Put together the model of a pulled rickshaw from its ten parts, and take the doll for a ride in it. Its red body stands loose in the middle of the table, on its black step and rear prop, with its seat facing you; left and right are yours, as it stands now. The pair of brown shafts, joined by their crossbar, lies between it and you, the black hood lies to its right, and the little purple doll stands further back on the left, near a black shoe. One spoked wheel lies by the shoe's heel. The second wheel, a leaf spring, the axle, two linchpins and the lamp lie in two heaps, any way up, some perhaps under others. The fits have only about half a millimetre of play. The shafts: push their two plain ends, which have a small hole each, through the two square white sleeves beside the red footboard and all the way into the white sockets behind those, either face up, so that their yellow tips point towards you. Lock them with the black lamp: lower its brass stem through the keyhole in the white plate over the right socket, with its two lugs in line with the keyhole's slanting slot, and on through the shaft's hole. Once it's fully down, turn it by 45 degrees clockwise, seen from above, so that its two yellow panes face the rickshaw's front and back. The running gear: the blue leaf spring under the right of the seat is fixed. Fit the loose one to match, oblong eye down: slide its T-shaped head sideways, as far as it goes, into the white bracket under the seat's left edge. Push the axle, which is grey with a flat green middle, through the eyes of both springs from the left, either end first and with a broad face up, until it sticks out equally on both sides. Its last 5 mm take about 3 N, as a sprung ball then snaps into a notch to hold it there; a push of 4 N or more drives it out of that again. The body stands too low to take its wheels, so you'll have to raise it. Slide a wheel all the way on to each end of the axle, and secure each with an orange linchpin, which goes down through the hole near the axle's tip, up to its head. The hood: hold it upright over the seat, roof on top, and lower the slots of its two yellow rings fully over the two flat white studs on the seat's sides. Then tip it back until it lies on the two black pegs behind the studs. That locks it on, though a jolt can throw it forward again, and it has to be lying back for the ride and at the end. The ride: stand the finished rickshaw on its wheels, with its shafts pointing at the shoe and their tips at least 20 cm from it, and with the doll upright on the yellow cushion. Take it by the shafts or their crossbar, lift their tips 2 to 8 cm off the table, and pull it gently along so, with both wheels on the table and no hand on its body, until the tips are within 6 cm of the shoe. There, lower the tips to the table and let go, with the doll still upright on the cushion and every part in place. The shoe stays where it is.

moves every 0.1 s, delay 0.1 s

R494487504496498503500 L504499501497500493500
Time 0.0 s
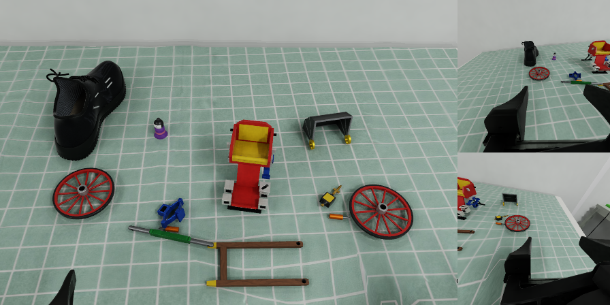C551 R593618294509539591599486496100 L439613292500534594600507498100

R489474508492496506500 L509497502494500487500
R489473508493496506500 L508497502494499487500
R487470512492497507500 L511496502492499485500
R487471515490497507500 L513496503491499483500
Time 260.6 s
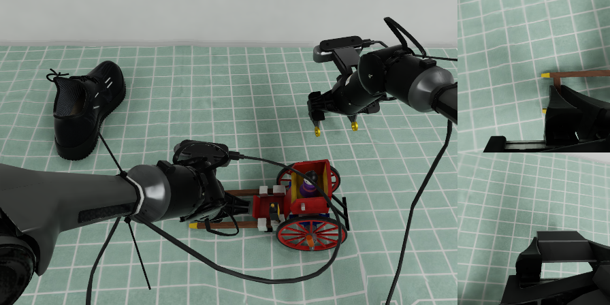C551 R557630385495585552599496516079 L493641333500591542599504490012

R513458515524499495490 L507499518500513501500
R509455513524497496490 L509499521500515500500
R503453509524494497490 L510499520500515500500
R499452506523492498490 L510499518500515500500
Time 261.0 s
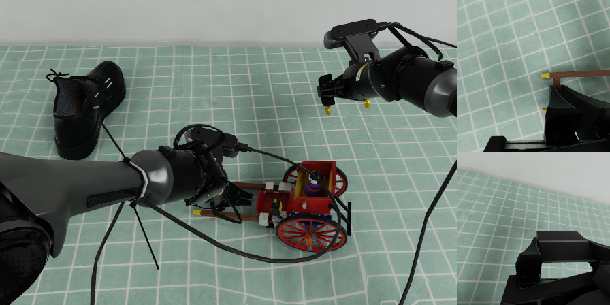C551 R560618390499570572598487515079 L495641339505591541597505475012

R492453500522489500490 L508501514499511499500
R487455495521487501490 L507503510499509498500
R481458489519485502490 L505506505498505496500
R477460485517483502490 L504508501498502495500
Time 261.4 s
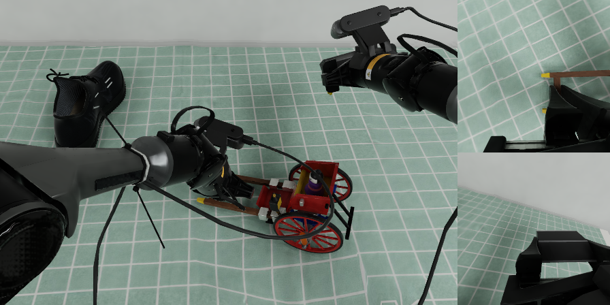C551 R557605390489551585596483523079 L497642344511591540593504464012

R474465478515481502490 L503506499498501496500
R472469474513480503490 L502504498
R480478480508485502490 L500502498
R480483476505485502490 L499501498
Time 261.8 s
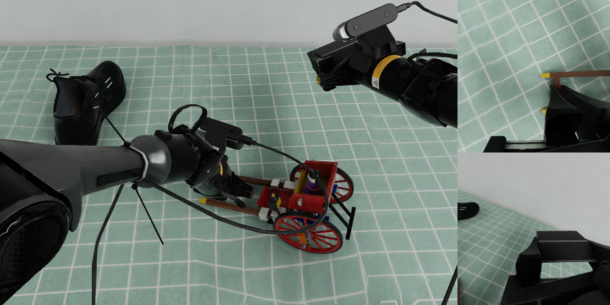C551 R549595385470537588590481539079 L498643344515591538592501462012

R478486471504484502490 L499501498
R482489474503487502490 L500501498
R480491471502485502490
R479493467501484502490
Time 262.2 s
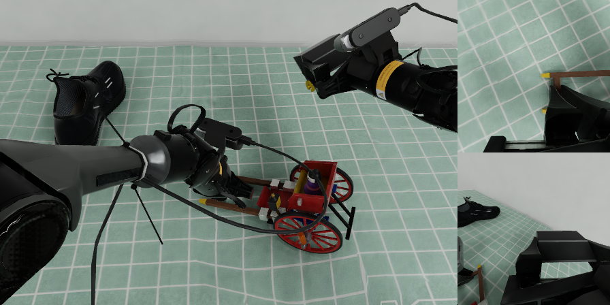C551 R542592377455533583583482552079 L498643344516591538593500462012

R482494469501486502490
R482496465500485501490
R483498462499485501490
R485499464498486501490
